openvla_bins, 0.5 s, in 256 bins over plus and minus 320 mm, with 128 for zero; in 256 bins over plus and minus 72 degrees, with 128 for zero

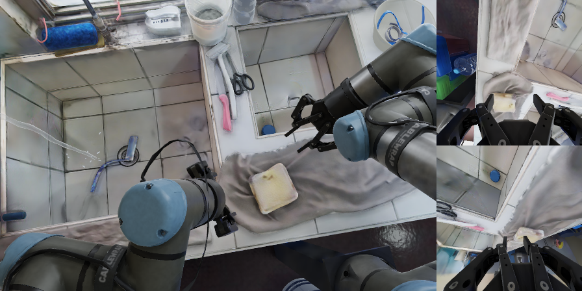R 182 -12 686, -55 52 65, 60 79 -13, 41. L 9 108 638, 27 10 96, -43 -88 21, 88. Camera 1048, 0 -23 -97

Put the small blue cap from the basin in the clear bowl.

128 96 169 136 131 101 165 127 128 128 128 128 128 255
